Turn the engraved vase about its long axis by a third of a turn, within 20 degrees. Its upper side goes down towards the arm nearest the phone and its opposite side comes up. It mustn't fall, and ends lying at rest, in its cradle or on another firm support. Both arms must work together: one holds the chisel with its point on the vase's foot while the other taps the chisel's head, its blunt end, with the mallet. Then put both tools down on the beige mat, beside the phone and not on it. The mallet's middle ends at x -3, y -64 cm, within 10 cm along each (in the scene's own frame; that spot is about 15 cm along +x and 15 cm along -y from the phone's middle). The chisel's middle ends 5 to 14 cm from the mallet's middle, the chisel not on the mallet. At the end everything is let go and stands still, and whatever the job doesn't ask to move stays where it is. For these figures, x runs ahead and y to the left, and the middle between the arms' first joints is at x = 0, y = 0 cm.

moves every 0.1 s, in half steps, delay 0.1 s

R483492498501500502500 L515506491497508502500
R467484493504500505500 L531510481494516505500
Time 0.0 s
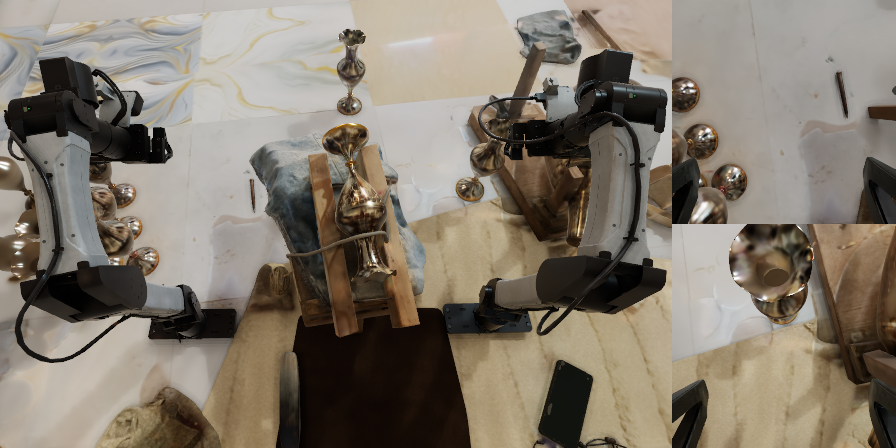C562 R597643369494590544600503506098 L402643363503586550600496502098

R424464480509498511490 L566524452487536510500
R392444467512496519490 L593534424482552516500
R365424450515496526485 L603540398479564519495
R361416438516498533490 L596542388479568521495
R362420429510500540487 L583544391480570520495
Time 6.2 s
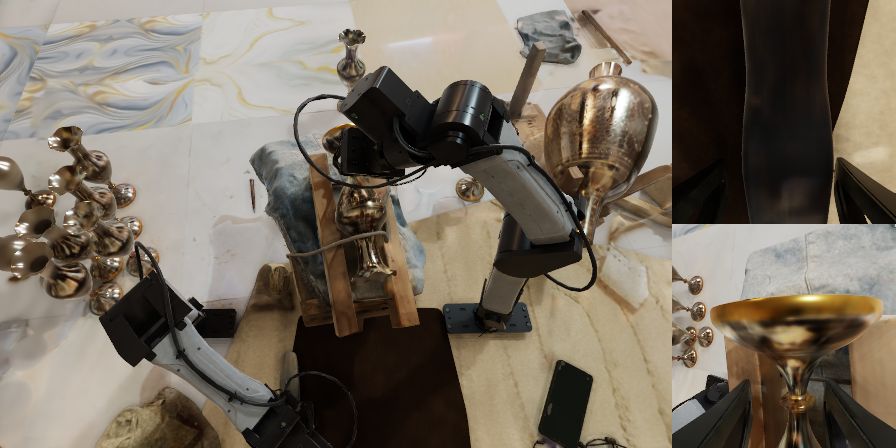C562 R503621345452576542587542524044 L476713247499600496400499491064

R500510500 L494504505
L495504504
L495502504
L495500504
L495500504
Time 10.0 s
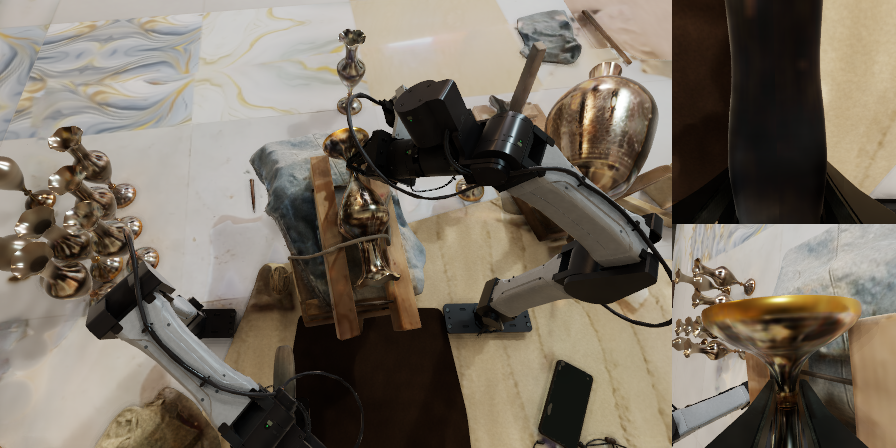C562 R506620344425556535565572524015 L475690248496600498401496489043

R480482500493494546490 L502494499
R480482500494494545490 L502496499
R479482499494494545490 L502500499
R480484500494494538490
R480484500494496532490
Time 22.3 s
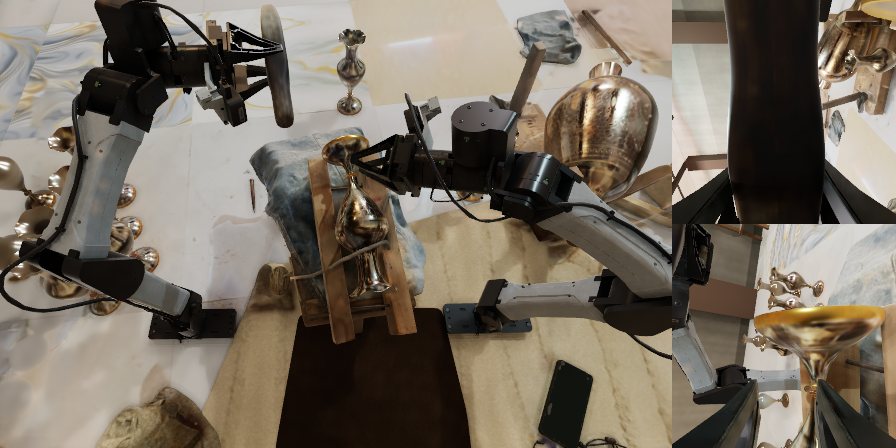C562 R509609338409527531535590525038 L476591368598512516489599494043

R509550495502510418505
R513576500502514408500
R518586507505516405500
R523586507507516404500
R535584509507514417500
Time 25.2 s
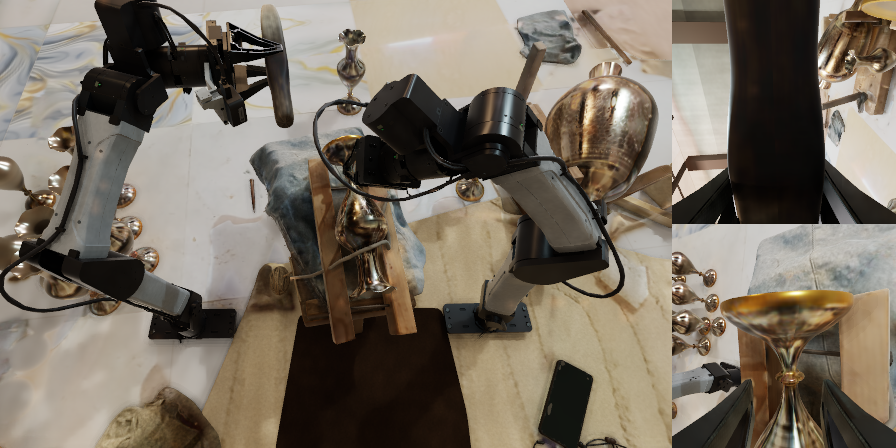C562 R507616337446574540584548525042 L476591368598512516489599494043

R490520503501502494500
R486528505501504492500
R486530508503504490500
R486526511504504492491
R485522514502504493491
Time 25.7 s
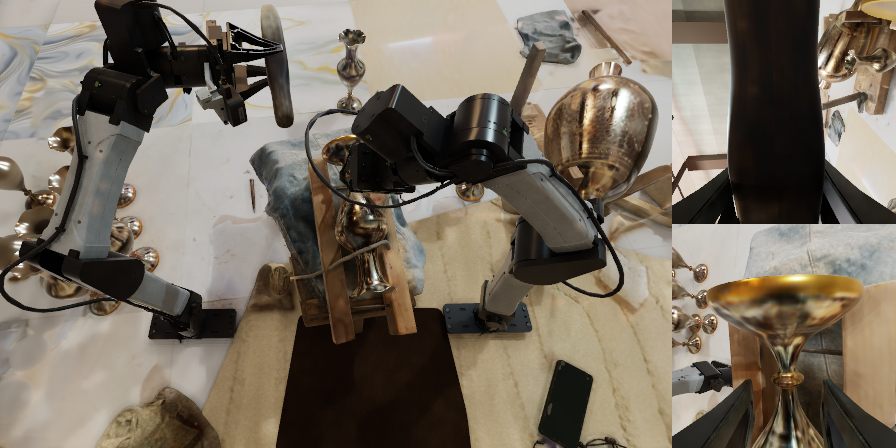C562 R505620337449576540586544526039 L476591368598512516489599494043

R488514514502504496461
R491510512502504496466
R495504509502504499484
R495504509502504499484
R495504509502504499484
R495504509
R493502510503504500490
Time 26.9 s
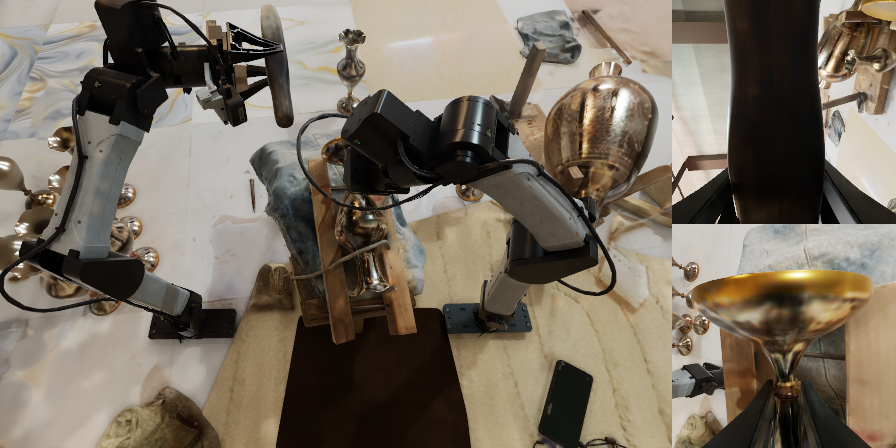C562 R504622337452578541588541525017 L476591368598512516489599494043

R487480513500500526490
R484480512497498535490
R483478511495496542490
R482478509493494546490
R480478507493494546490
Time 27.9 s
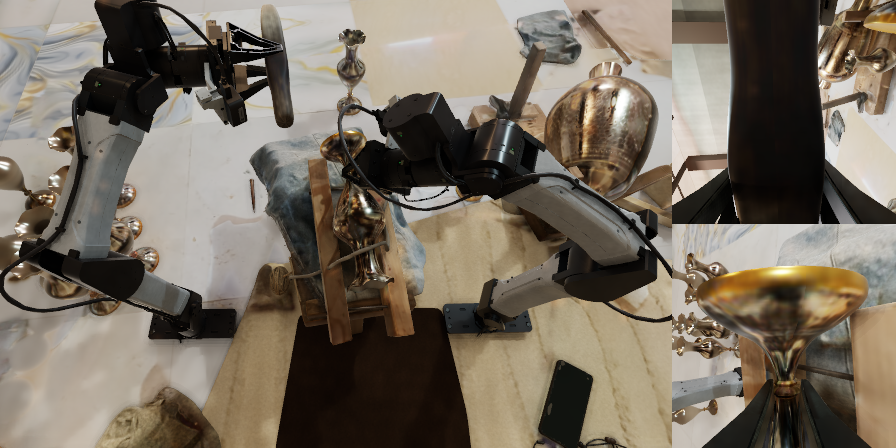C562 R504622340427558536567571523017 L476591368598512516489599494043

R489468489493488550490
R489468489495488549490
R490468487497488548490
R490468487498488547490
R493466488499488541490
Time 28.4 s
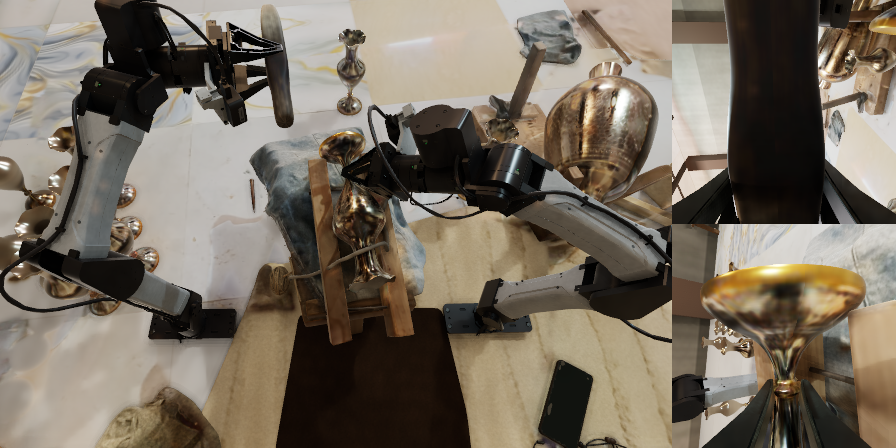C562 R505623341415541533548585521017 L476591368598512516489599494043

R493466488501490534490
R493468488502490526490
R495466486503490520490
R496466488503490518490
R496466488505490516490
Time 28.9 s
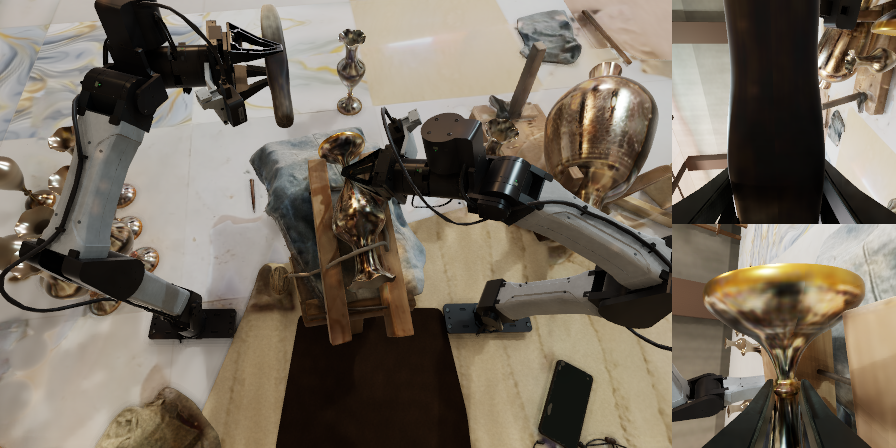C562 R505623341412534532542589519017 L476591368598512516489599494043

R495466486505490516490
R496466488507492515490
R497468487505492514490
R500468490504494512490
R500470490505496509490
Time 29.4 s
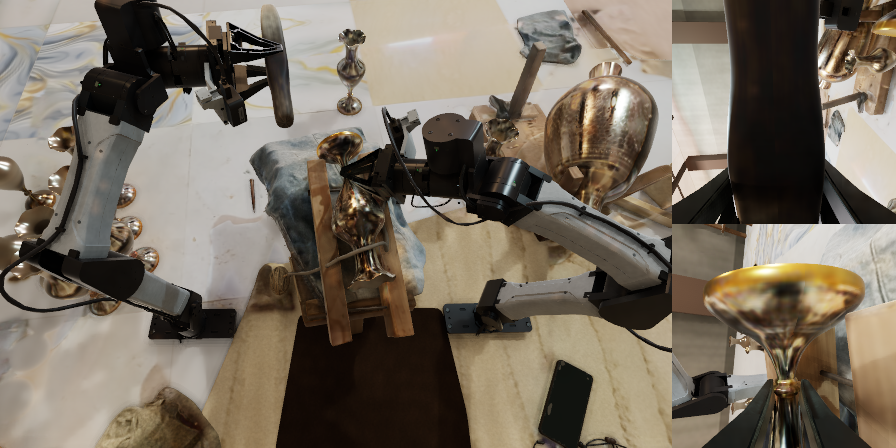C562 R504623341410532530539590520017 L476591368598512516489599494043

R501472492505496509490
R502474493503498508490
R504476495503498508490
R503482498
R503488500
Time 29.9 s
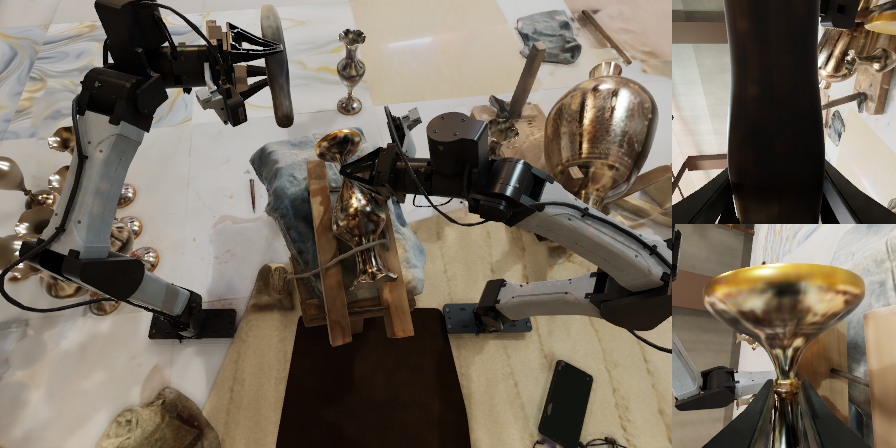C562 R504620340408528528535591522017 L476591368598512516489599494043

R502494503
R501496504
R501496504
R501496504
R501496504
R501496504
R501496504
R501496504
R501496504
R501496502
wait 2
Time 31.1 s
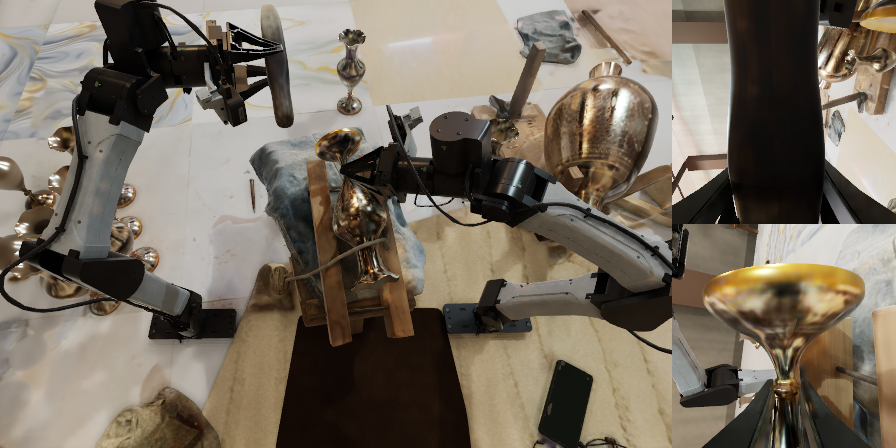C562 R504619340408528528534591523017 L476591368598512516489599494043

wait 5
R500500497
R504498495
R506498495503500500490
R508498494506502501490
R510500490506500501490
R506506488506500501490
R503514488506500498490
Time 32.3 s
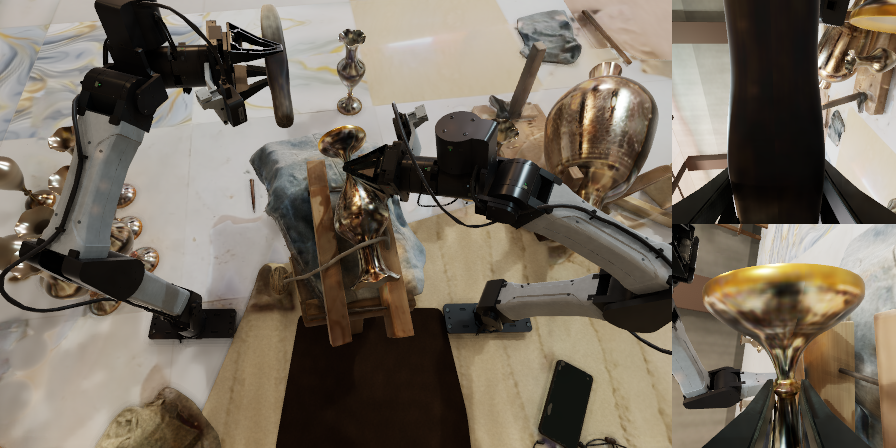C562 R506617339408525531533591525017 L476591368598512516489599494043

R500524490
R498536494
R498540497501498494490
R496538498
R496534498
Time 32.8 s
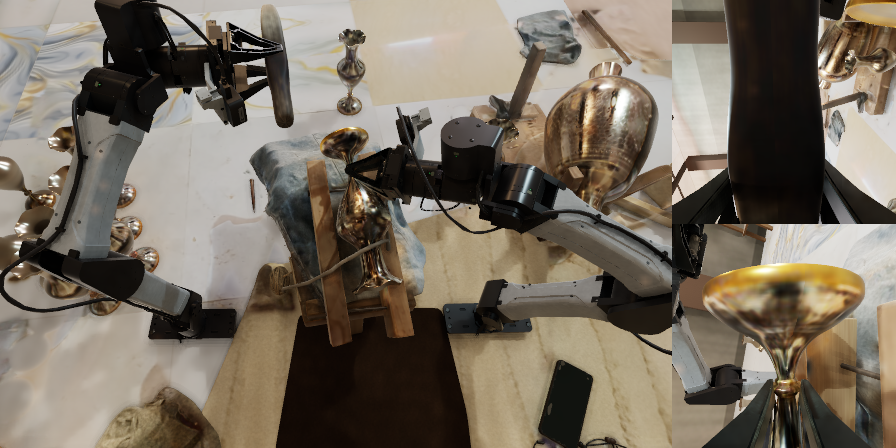C562 R506618338408524531533590527017 L476591368598512516489599494043

R496530498
R496528498
R498528497
R498528497499500496514
R498526497499500496513
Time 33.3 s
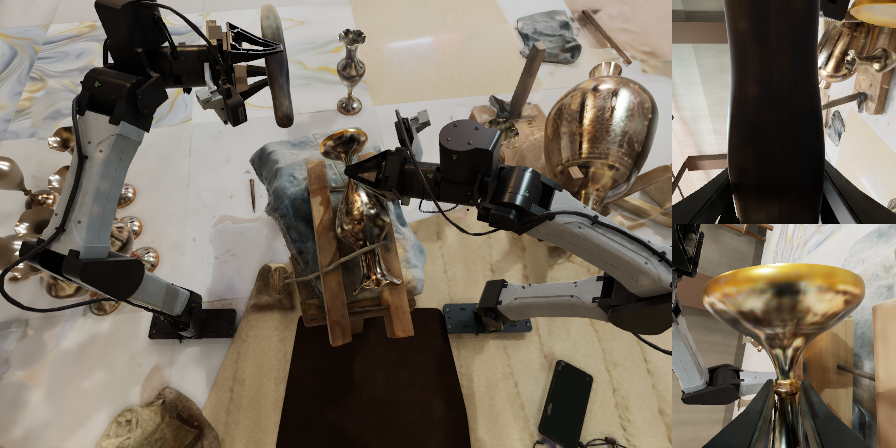C562 R506618338408523531532590528017 L476591368598512516489599494043

R498528497499498496512
R496542498495498491500
R494556499493498485500
R493568500491498479500
R497556500491500482500
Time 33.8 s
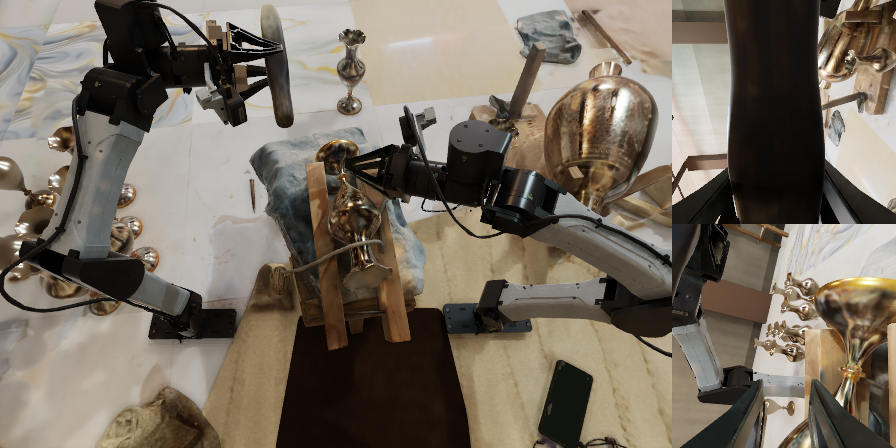C562 R506616338407517532527591530029 L476591368598512516489599494043

R500544497493500485500
R511528494496500488500
R518514494497502490500
R525504493496504478509
R530494492494504466509
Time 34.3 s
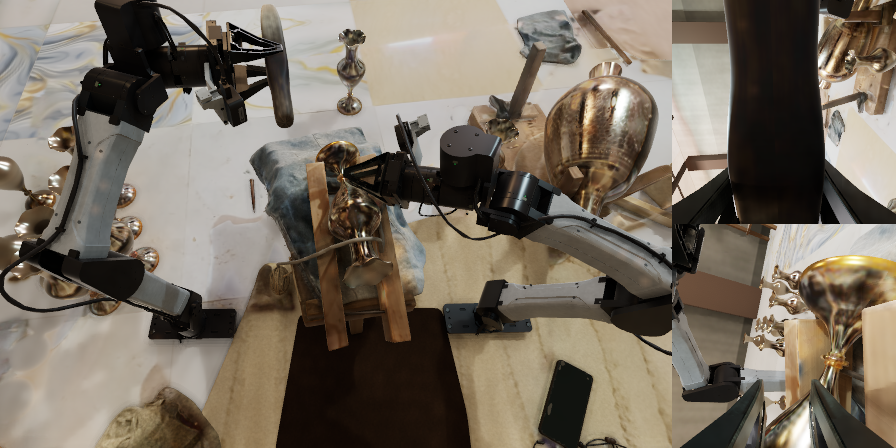C562 R506620337408524531533590527033 L476591368598512516489599494043

R526484495496506452509
R523496497497510437505
R519522498500512424500
R521542501503514415500
R526552505505516415500
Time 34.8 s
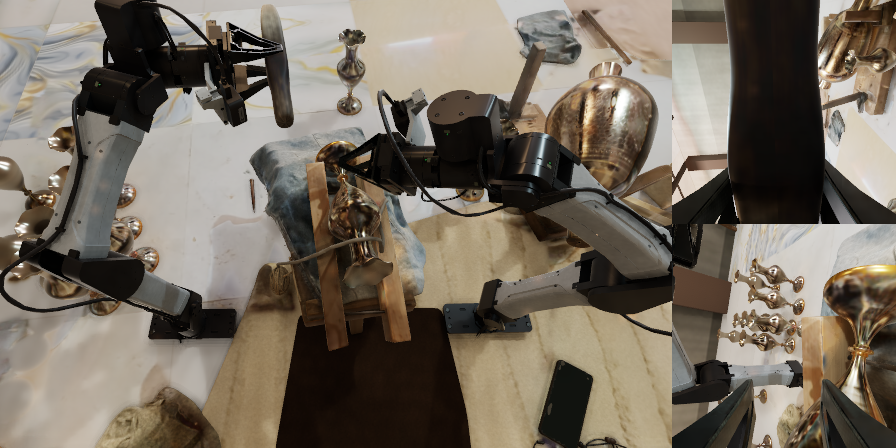C562 R503610335417546532555579527041 L476591368598512516489599494043

R532552508508516415500
R540552510508514428500
R546548510508512438500
R552544508505510454500
R545530506506508468500
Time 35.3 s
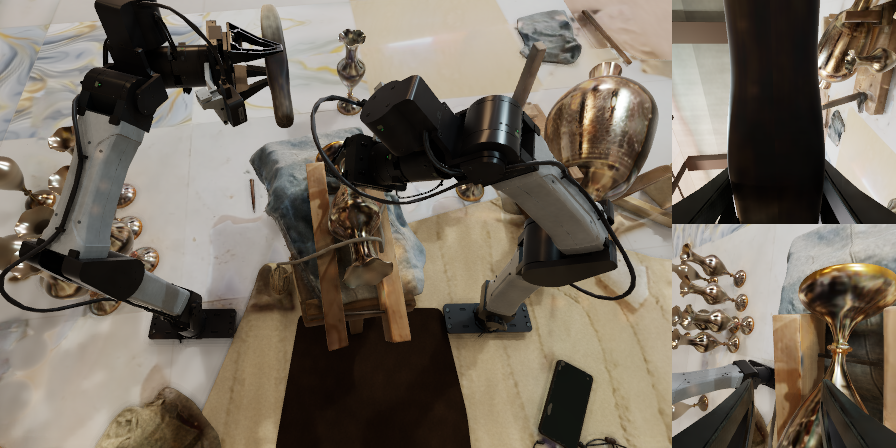C562 R501614335438569538578556526041 L476591368598512516489599494043

R539524505503506478500
R529518505502504483500
R525514506502504486500
R522512506503504488500
R518508507503502490500
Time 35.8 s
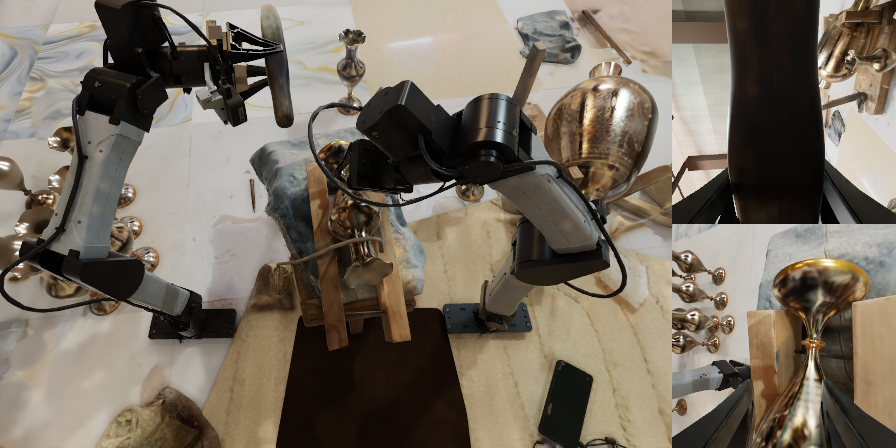C562 R505616335444573539583550525041 L476591368598512516489599494043

R511504504502502493500
R505502504
hold
R497504502
R496504501
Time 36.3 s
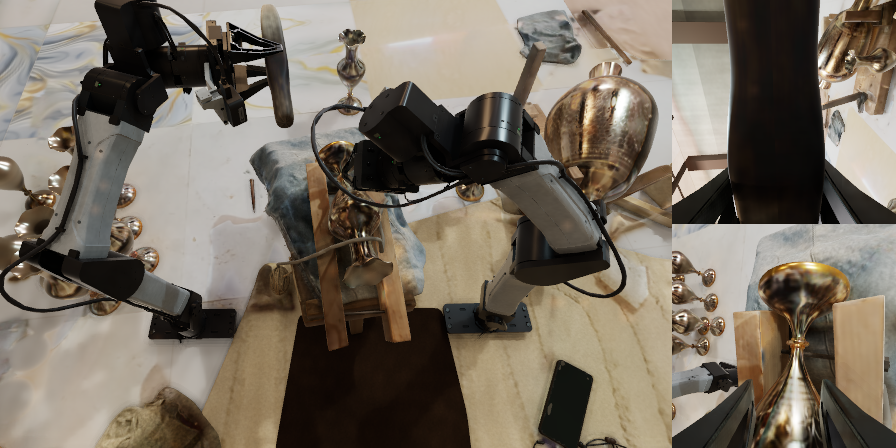C562 R506617336446574541584548525041 L476591368598512516489599494043

R496502501
hold
hold
hold
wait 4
R505504504502500499500
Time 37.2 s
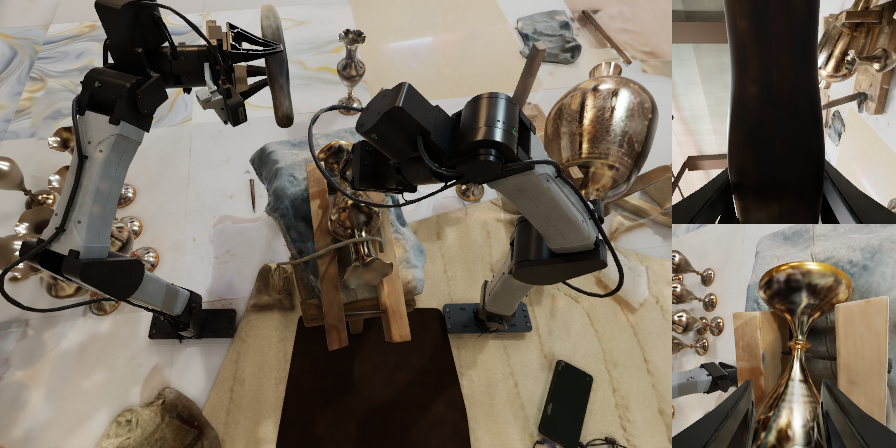C562 R506617336447574541585547525041 L476591368598512516489599494043

R510506510502500496500
R524516522506502488505
R539518531509502483505
R548524539511504479505
R552522541513504477500
R541520534514502479500
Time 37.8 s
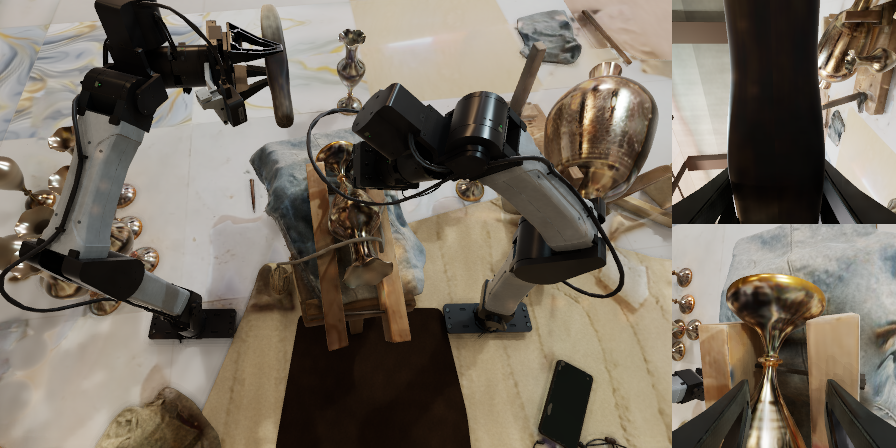C562 R510622341456578544590536525048 L476591368598512516489599494043

R528520529515502481500
R513520523512502486500
R503518523510502490500
R497512522508502497500
R496512521
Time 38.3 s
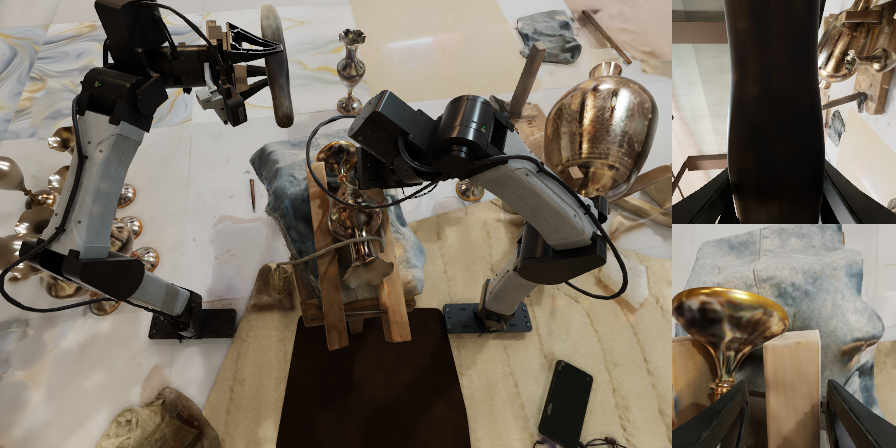C562 R512627345465580548593525526048 L476591368598512516489599494043

R495510516
R497504512
R500496507504500505500
R504494505
R505494504
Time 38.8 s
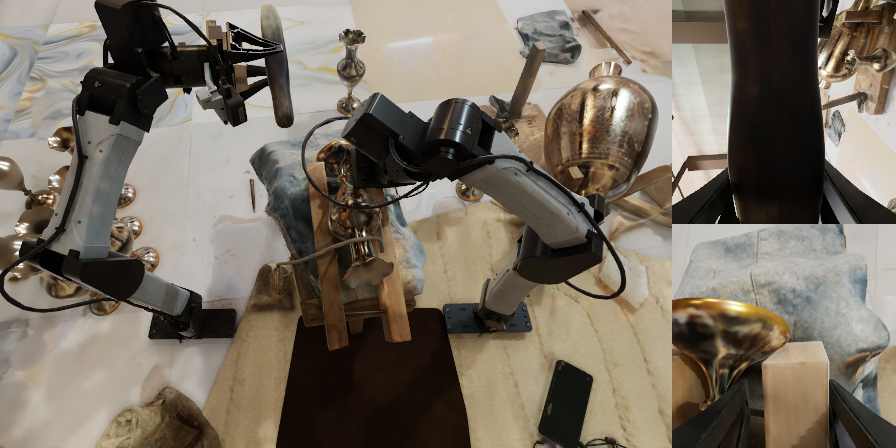C562 R511630347466580549594524526048 L476591368598512516489599494043

R507492502
R507492502
R507492502
R504494502
hold
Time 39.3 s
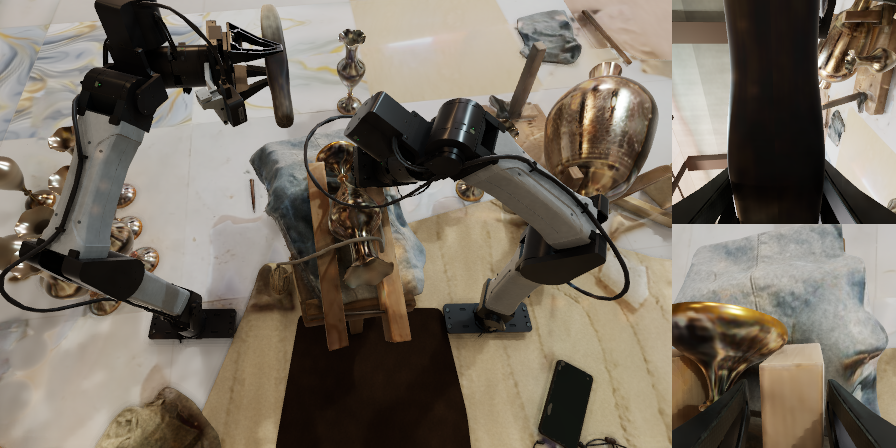C562 R512629347465579550593525526048 L476591368598512516489599494043

hold
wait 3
R500502500
R503504500500500500495
R503504500500500500495
R503500500500500500492
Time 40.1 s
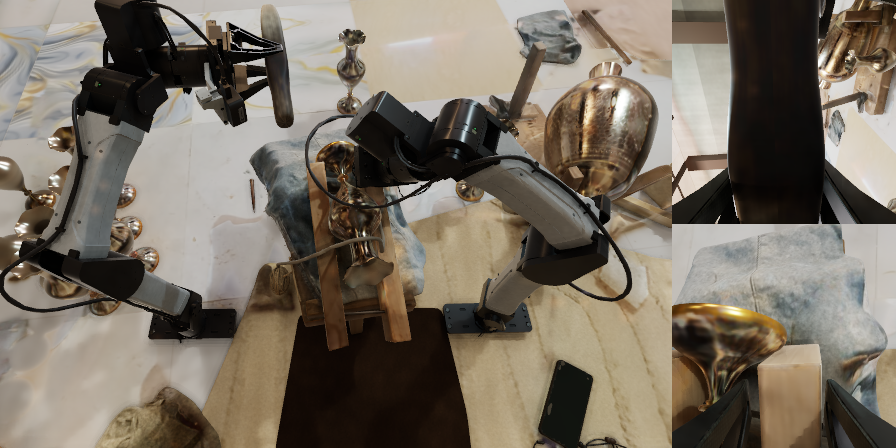C562 R512630347465580550593524526044 L476591368598512516489599494043

R502494499501500502492
R502494499501500502492
R502494499501500502492
R499494498500500503492
R499494498500500503495
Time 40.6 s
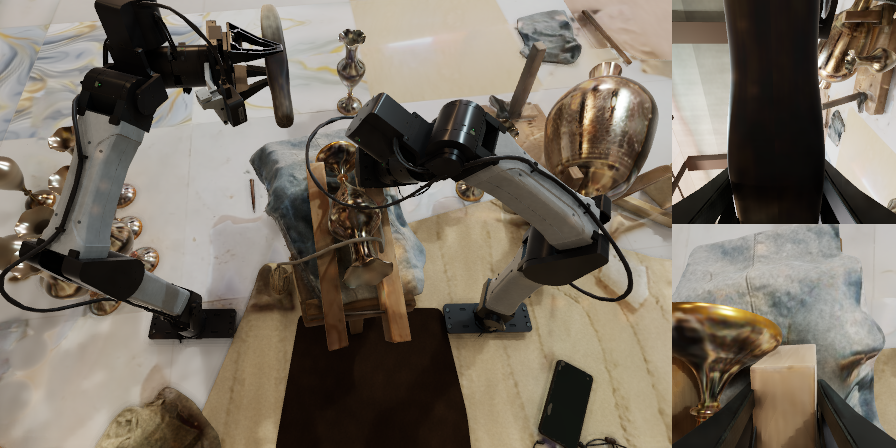C562 R512630347466580550594524526035 L476591368598512516489599494043

R501494502500500503495
R501494504500500503506
R503494508
R505494514
R506492518
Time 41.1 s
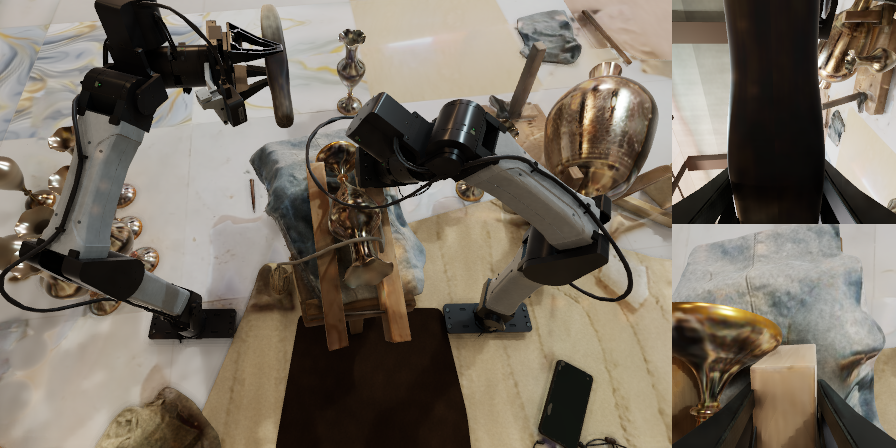C562 R512630348465580549593524526035 L476591368598512516489599494043

R507490522
R508488527
R510488530507504502500
R511486534507504502500
R512484539508506501500
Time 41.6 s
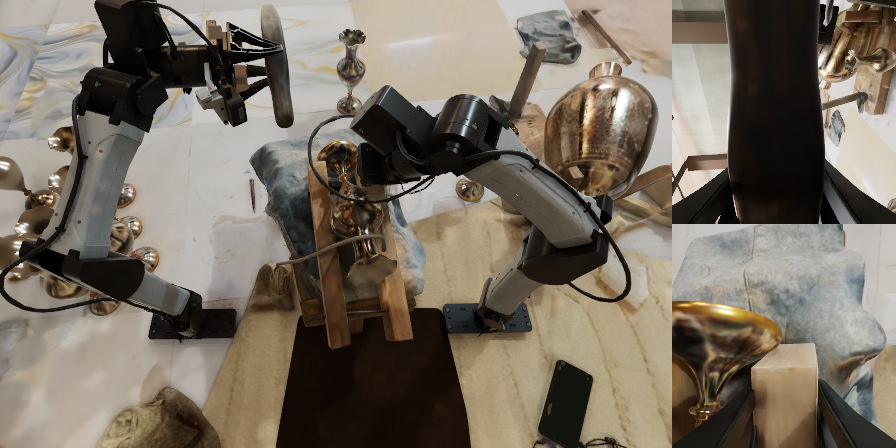C562 R513631348464582545593526527035 L476591368598512516489599494043

R511484537510506503500
R511484537510508503500
R507484535510508503500
R506484534511510504500
R506484534511510504500
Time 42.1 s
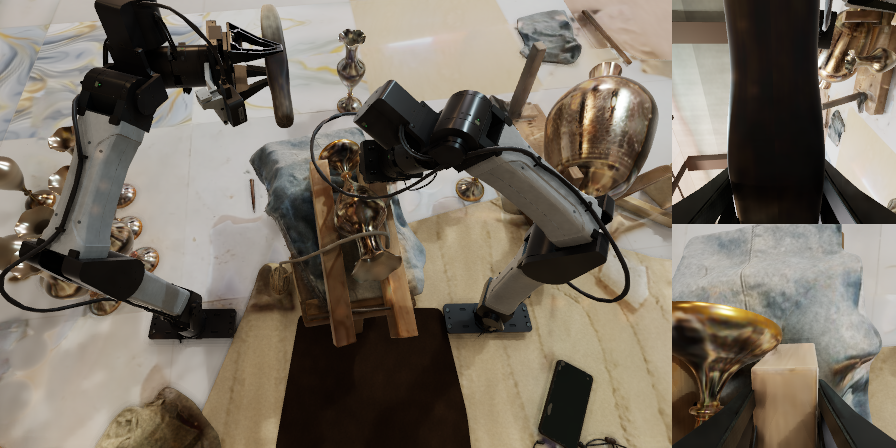C562 R514631349464582544593525528035 L476591368598512516489599494043

R504484532511510504500
R504484532511510504500
R503484530511510504500
R503484530511510504500
R502484529511510504500
R502484526511508504500
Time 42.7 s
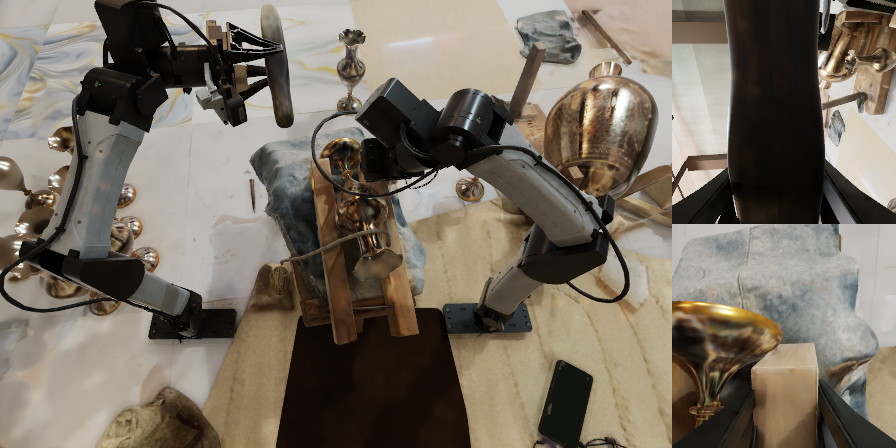C562 R514631350464582545593525528035 L476591368598512516489599494043

R500486523511508504500
R499486521511508504500
R496486518508506504500
R494488515508504504500
R490488510506502505500
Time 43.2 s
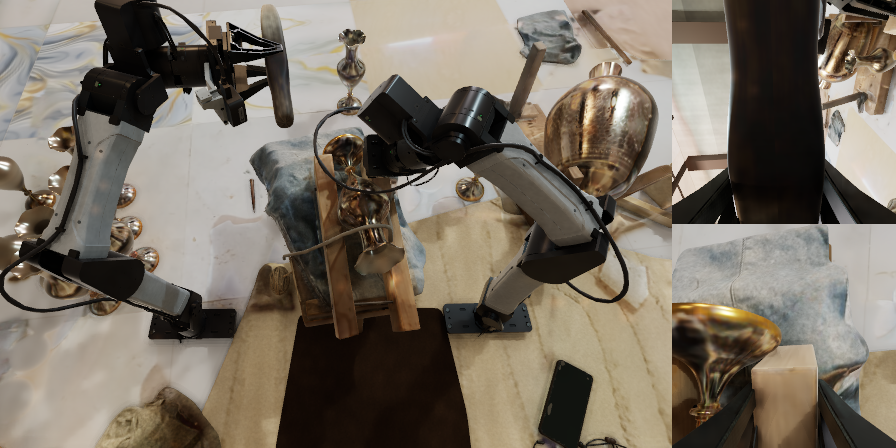C562 R516630353466581548594523526034 L476591368598512516489599494043

R489490506504502505500
R488492504502500506500
R488492501502500506500
R489494499500498507500
R489494499499498506500
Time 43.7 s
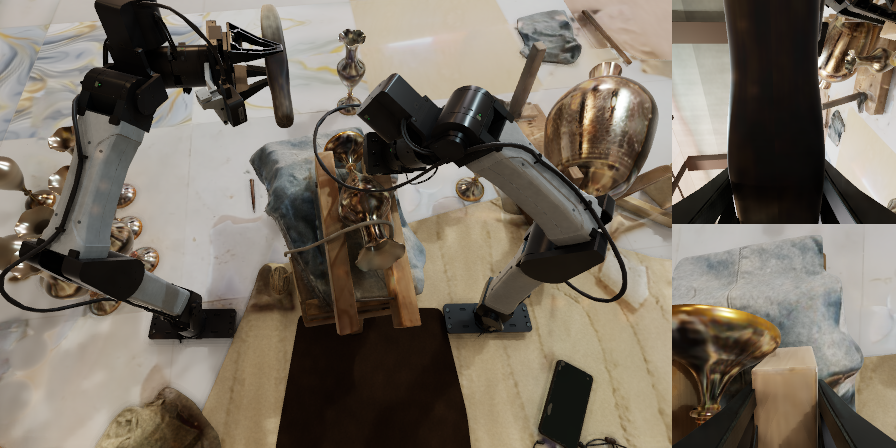C562 R516630354467581550594522525034 L476591368598512516489599494043

R489494499499498506500
R489494499499498506500
R490494497499498506500
R490494497499498506500
R490496497499498506500
R490496497499498506500
R492496496499498506500
R492496496
R492496496
R492496496
R494496495
R495498496
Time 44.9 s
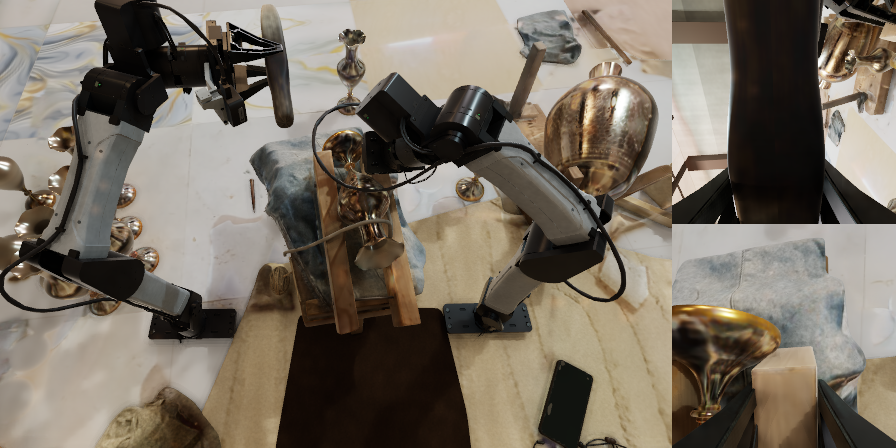C562 R515629354467580550594523526034 L476591368598512516489599494043

R496498495
R498498497
R499498496
R499500496
R500500497
R500500497
hold
R502500496
hold
R503500498498502501515
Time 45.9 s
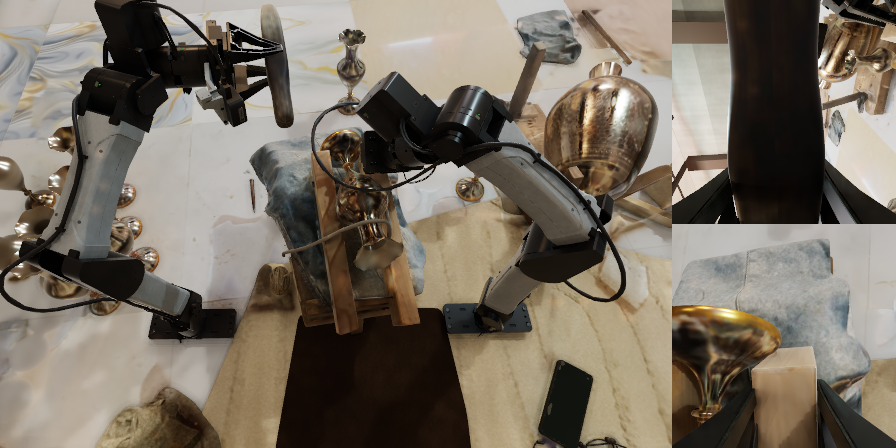C562 R514629354465580550593524527035 L476591368598512516489599494043

R503500498498502501515
R512510493497498492509
R523536487492494476500
R522548486490494470500
R522550486488494471500
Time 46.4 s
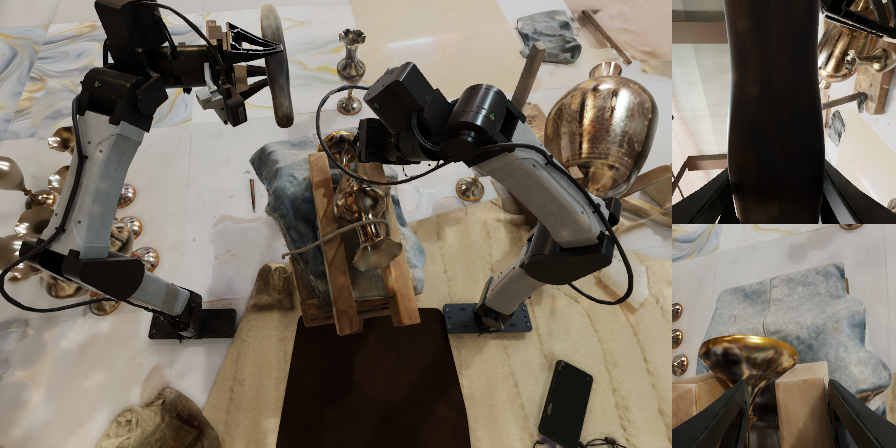C562 R512622356457572555590536524049 L476591368598512516489599494043

R523550487488494471500
R523548487488496471500
R523542485488496474500
R527530482491498479500
R533502477493500485500
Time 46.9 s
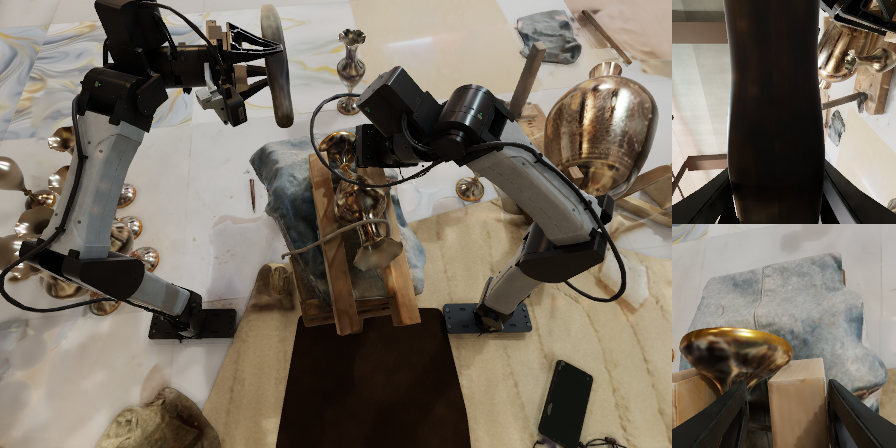C562 R512627355462577551592529526049 L476591368598512516489599494043

R536482472495500491500
R530474464494502495500
R524482459488502497500
R505498458478504501493
R491510459470506508493
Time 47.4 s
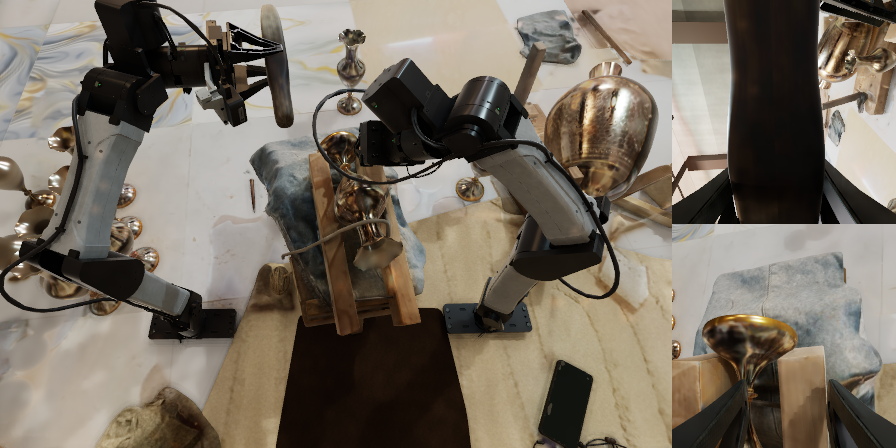C562 R512620351458576550591533527046 L476591368598512516489599494043

R481518459466506511490
R475518458463506514493
R480520465469506509492
R485522474475504504500
R494530482484504495495
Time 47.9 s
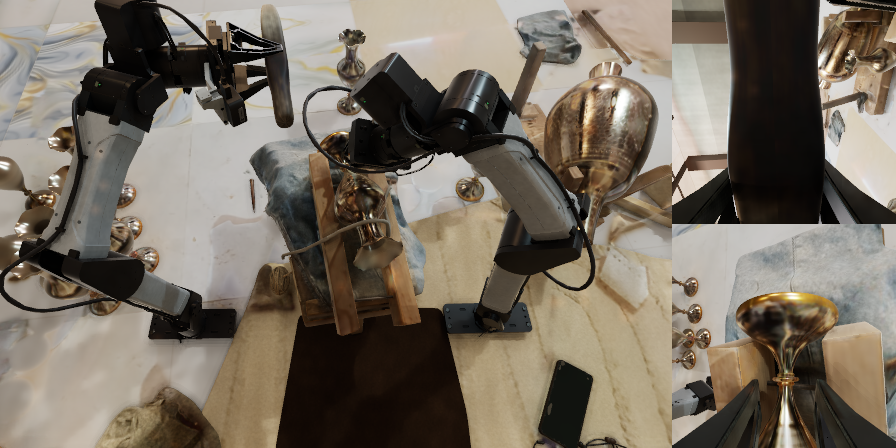C562 R505622348451578538587545519032 L476591368598512516489599494043

R498530491488504491500
R502528493493504490500
R505526494494502489500
R508520494495502491500
R510514493497502492500
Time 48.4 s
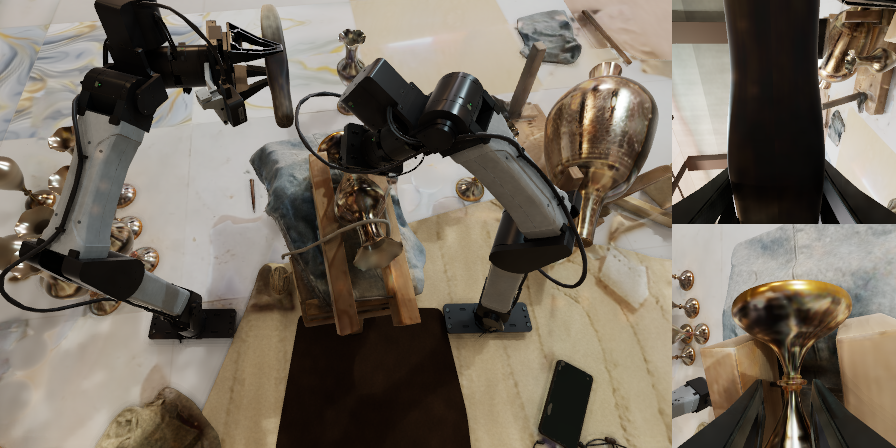C562 R503625348452580536588545518030 L476591368598512516489599494043

R510514493495502494500
R510514493495502494500
R510514493495502494500
R510512493495502494500
R510508493496502495500
R510506493
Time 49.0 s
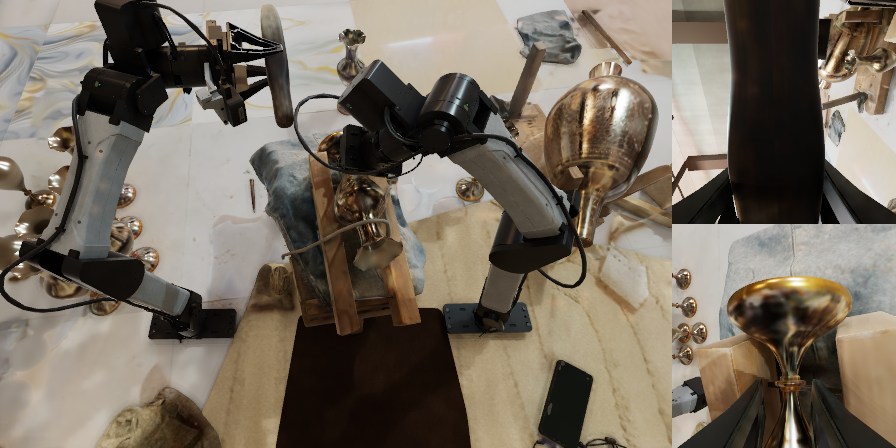C562 R504626348453581535588544517030 L476591368598512516489599494043

R508504497
R506504498
R504502499
hold
R503494500
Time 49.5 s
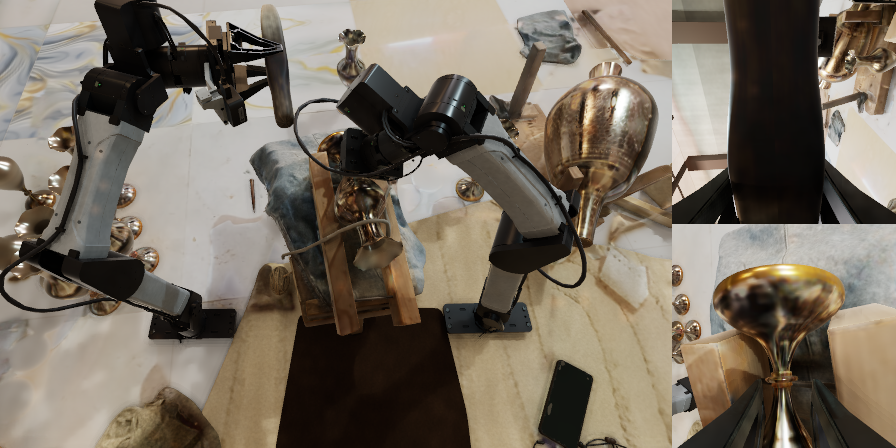C562 R504627347455583534589542516030 L476591368598512516489599494043

R503492500
R503492500
R503492500
R501492502
R501492502
R501494502
R498498501
R496504501
R491508502
R488512504503500500500
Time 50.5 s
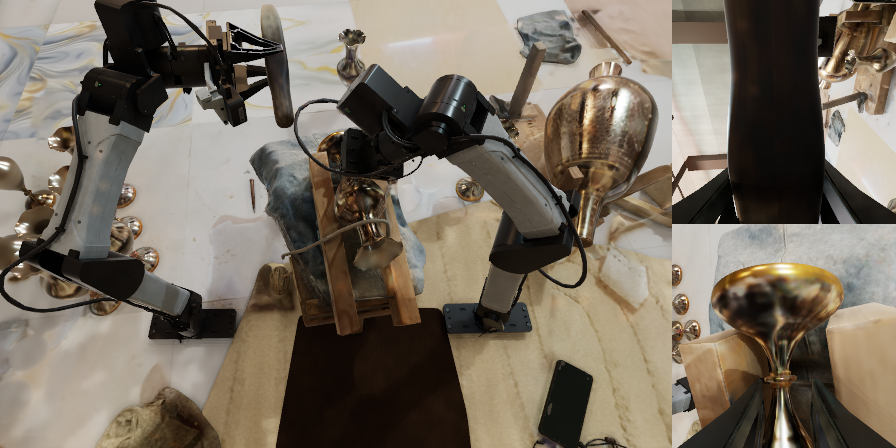C562 R504628347456583534590542516030 L476591368598512516489599494043

R484512505
R485514504
R487514503
R487514500
R486514498
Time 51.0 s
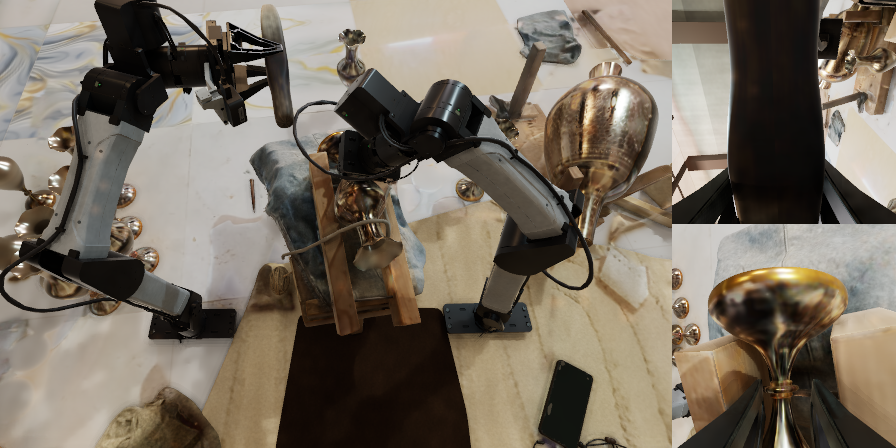C562 R503629348455582536589542516030 L476591368598512516489599494043

R488514497499498498470
R486514495498498497470
R491518492496498495486
R491518492496498495485
R491518492496496495485
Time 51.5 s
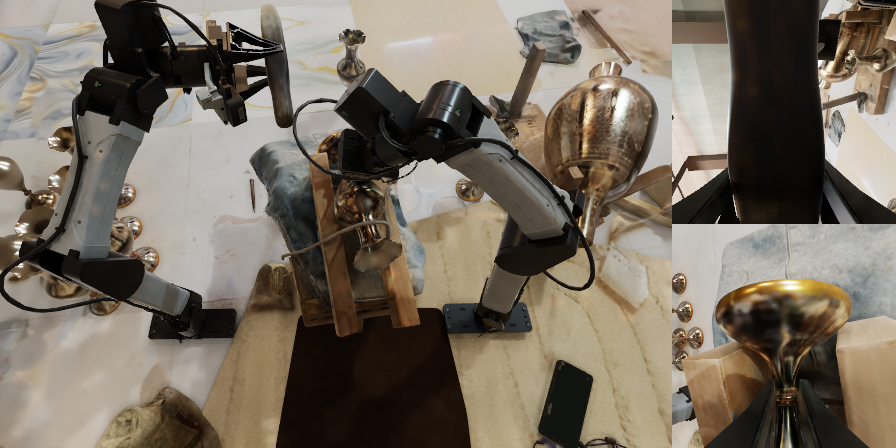C562 R503628349455581538589543516015 L476591368598512516489599494043

R492518493496496495490
R492518493495496496490
R492516496496498495490
R492516496496496495490
R492516496496496495490
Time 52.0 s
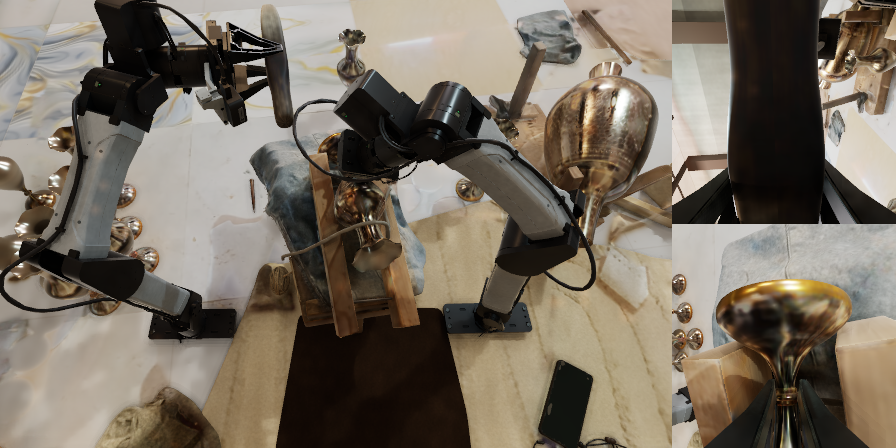C562 R503628348455581538589543516015 L476591368598512516489599494043

R492516496496498495490
R492516496496498495490
R492516496496498495490
R492516496496498495490
R492516496496498495490
R492516496495498496490
R495516496495498496490
R493516498495498496490
R492516496495498496490
R492516496496498495490
R492516496496498495490
R493516498495498496490
R493516498495498496490
R495516496495498496490
R495514496496498495490
R495512496
R496506498499498498490
R496500498502498499490
R499494498503500500490
R500488500506500501490
R500482500510500503490
R501474502514500505490
R502466503519500505490
R504460505523500507490
R503454508526502510490
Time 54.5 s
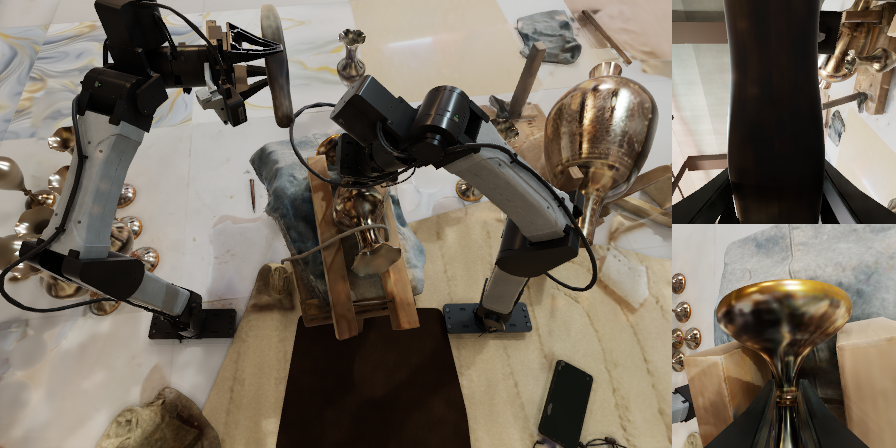C562 R502628347455580541590540519015 L476591368598512516489599494043

R505448509528502514490
R506444511531502517490
R507440512530502520490
R507436512528502524490
R507434515528502526490
